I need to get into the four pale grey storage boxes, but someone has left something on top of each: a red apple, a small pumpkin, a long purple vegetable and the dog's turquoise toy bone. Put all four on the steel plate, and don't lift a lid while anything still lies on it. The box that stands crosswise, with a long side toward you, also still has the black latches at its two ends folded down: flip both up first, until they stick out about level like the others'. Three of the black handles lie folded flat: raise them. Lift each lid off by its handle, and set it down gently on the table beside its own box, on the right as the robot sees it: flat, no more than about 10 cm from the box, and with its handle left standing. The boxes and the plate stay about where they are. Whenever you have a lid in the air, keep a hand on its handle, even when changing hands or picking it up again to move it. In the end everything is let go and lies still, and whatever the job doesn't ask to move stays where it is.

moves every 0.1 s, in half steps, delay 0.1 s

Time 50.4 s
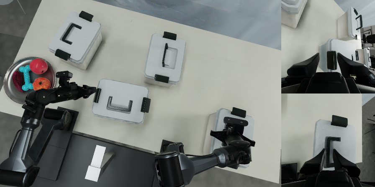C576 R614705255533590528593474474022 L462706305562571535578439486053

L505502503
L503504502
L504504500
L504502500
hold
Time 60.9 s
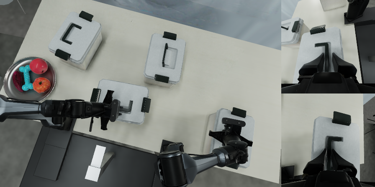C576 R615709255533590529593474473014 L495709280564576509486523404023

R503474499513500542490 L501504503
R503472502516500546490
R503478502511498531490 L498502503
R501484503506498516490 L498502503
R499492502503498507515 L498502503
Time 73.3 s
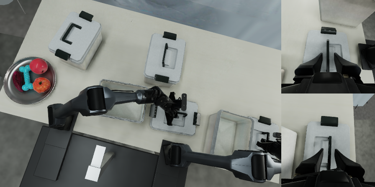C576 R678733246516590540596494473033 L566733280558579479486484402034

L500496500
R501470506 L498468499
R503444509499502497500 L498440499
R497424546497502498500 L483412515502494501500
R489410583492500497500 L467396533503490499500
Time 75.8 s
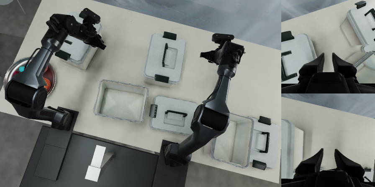C576 R599698343521593529597484482033 L466693360536590525579485441023

R352468540512498493500 L350522581500470512500
R350468534513498494500 L349526579501472510500
R347468523516498494500 L360532569499476509500
R347468515518500495500 L370536561497480508500
R353472507517500496500 L412546541496488507500
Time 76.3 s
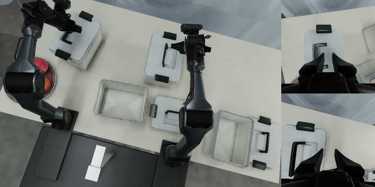C576 R565694350524590537597481483033 L436698376526591532591488460023

R360476500516498498500 L450554522495494504500
R392488494513500499500 L479540510
R419498493510502499500 L491524506
R458498494506502499500 L493514503
R487494499 L493510503
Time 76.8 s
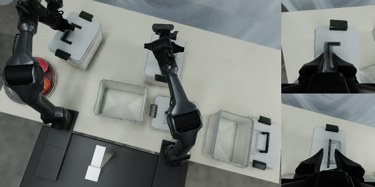C576 R542694349523587543597482483033 L430704379524592530592488463023

R500492500 L493510503
R502492501 L494510501
R502494501 L497508501
R502494501 L497506501
R502494501 L497502501
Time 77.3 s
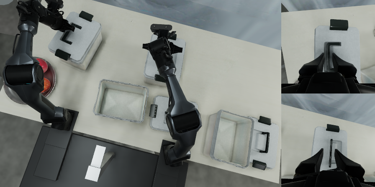C576 R542693350524587544597482483033 L430705379524592530592489462023

R500496500
hold
hold
hold
hold
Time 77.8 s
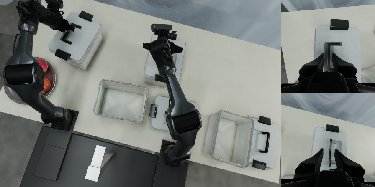C576 R542693350524586544597482482033 L430705379524592530592489462023

hold
R510518499499504497500 L499508497
R522538500498508496500 L500516496
R522552500497506493500 L500524496
R516556501497502493500 L502526497
R512546503499500494489 L503518499
R509536504499500494489 L504508500
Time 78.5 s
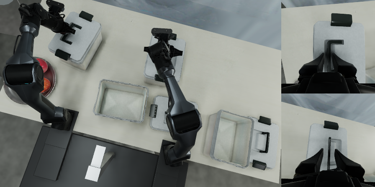C576 R545700349529586543596478481028 L430710378523593529592489462023

R505524503499502497494 L503500502
R503516502 L504500500
R502514501 L506500499
R501514503 L506500499
R501512503 L506500499
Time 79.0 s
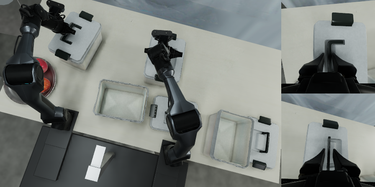C576 R546702349530585543595477479022 L429710378523593530592490462023

R501512503 L504500498
R501510503
R502506501
hold
hold
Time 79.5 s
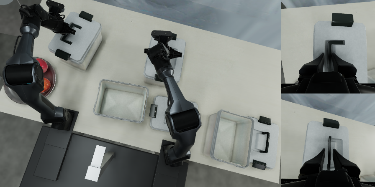C576 R546703349530585543595477480022 L430710378523592531592489463023

hold
R500500500498500499478 L504500498499502502484
R500500500498500499478 L507500497499502502484
R500500500500500500492 L504498498499502502494
R500500500500500500492 L504500498499502502494
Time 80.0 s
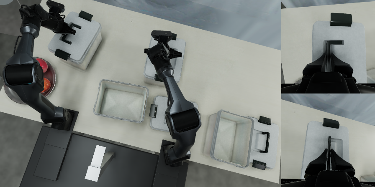C576 R546703349530585542595477480009 L430710378523592531592489463014

R497476501500500500492 L504494498506502516494
R497452501 L504486498514502530490
R500428500503498499492 L506480499519502544490
R502414497506494502492 L503478499521502552490
R534436491503496502492 L503476499524500556490
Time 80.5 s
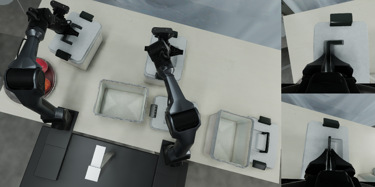C576 R546697350531585543595475481009 L431708378506592538592510462014

R565456487499500502492 L503476499525500557490
R606472483499500502492 L504478498525500557490
R633482479499496502492 L504478498525500557490
R646482477503490502492 L506480499525500554490
R646480480506488502492 L506482499521500552490
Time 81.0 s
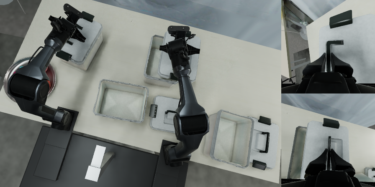C576 R568693347530587540595475482009 L433705377473580553580550466014

R640480483506486502492 L503486499513500535490
R633480486506488502492 L499490502507500519490
R613508487506490502492 L498494503505500508516
R595536490509492501492 L498494503503500507516
R559580498507494500492 L496502507491500480511
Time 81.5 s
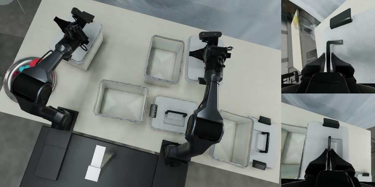C576 R596695342526587542596477487009 L434704376463573557572561469027

R534612503506496502492 L493508510482500455500
R510632507506498502492 L496510509475500436500
R496638509506498502492 L506508509473502428500
R496610509507500500492 L516506508472502425500
R498582511508500498492 L517506506472504425500
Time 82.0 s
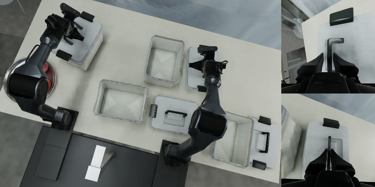C576 R600724341525588541597478489009 L432707376494591541590523463028

R500548512508500498492 L519506500471502424500
R500530512510500499492 L519504500471502424500
R498516511507500500492 L516498501482502448500
R497508508507500500492 L513494501493504474500
R496502507 L516484501503504492500
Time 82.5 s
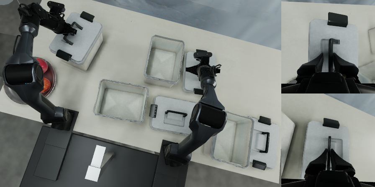C576 R600733341525587543597477488009 L434708375533591524590477464028

R497500505 L516476501
R497498505 L516470501510500507500
R497498505 L517464499517500514500
R496498507 L516464498530498524500
R494498506 L513470499536498533500
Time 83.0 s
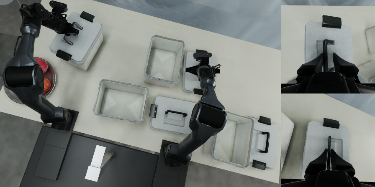C576 R601733341526586544597477488009 L438705374529591530591484462028

R495498504 L514476500539498535494
R498498503 L516480501538500537494
R498498503 L515488503529500528491
L515492503523500520494
L507492504514498511500
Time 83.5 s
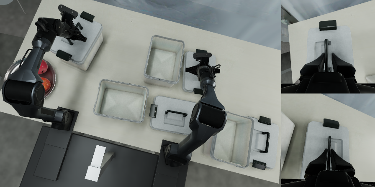C576 R600733342526585545597477488009 L441704372509588547591512460018

L504490505509498504500
L500486507508500503500
L500486507507500500500
L500486507507500500500
L502486508507500500500
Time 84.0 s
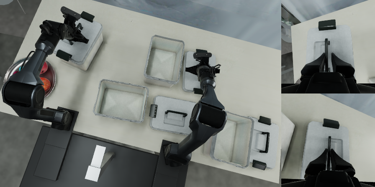C576 R600733342526585545597477488009 L442705372507587549591514461018

L500488507
L500492504
L501494503
hold
hold
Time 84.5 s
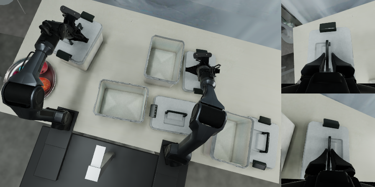C576 R600733342526585545597477488009 L442703373507586551591515462018

hold
R498500499500500500526 L499498502500500500483
R500500500500500500526 L499498502500500500483
R500500500498500499518 L500498500500500500493
L500498500500500500493
L500500500500500500493
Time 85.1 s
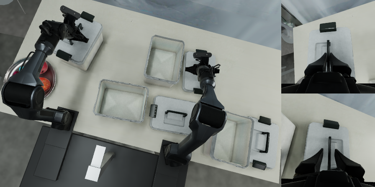C576 R600733342526585546597478487033 L442703373507586551591515462009

R502500497
L500500500
R502478497 L499476502
R503454495 L496450502
R499414490 L500430500
R495384485 L505422496
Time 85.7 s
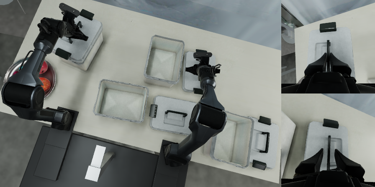C576 R600730341526586544597477488033 L442699374507586551591515462009

R491386480 L537446491
R488402478 L568474487
R491442485 L606496483
R495472492 L627506480
R498488499 L641508481
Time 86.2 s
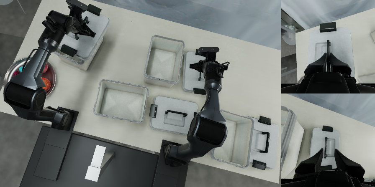C576 R599712338526586544596477488033 L458689371508585552590516460009

R499492502 L645506482
R501490503 L641504481
R501490503 L635506483
R501492503 L614536486
R499494502 L593566489
